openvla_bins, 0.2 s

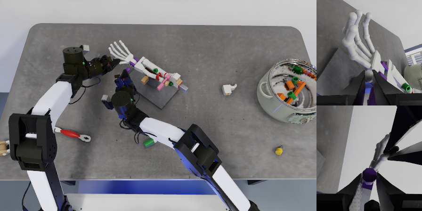R -124 -125 925, -8 -84 54, -21 -51 -83, 17. L -159 -169 921, 69 -36 63, 62 -16 -77, 9. Camera 928, 2 -43 -90

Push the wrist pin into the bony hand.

128 127 129 128 128 128 0 128 128 128 128 128 128 0
